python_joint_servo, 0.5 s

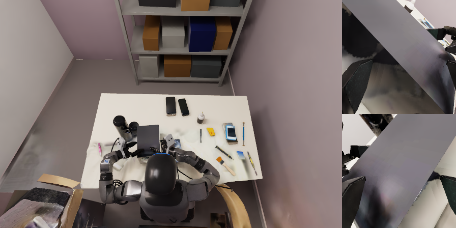R joints -39 -33 38 -26 81 31 -21, 262 59 135, 47 81 -36, 66 -59 -47, 81. L joints -2 49 26 -15 -55 54 -51, 251 160 133, 51 -82 -25, -64 -56 52, 82. Camera -111 -33 1180, 48 1 -88, 2 -100 0
right.servo_j([-0.677, -0.581, 0.670, -0.448, 1.417, 0.542, -0.359])
right.gripper.move(0.081)
left.servo_j([-0.037, 0.858, 0.452, -0.261, -0.962, 0.938, -0.887])
left.gripper.move(0.082)

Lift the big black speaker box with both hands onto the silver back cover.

right.servo_j([-0.717, -0.548, 0.658, -0.476, 1.456, 0.554, -0.350])
right.gripper.move(0.082)
left.servo_j([-0.083, 0.840, 0.450, -0.322, -1.036, 0.973, -0.886])
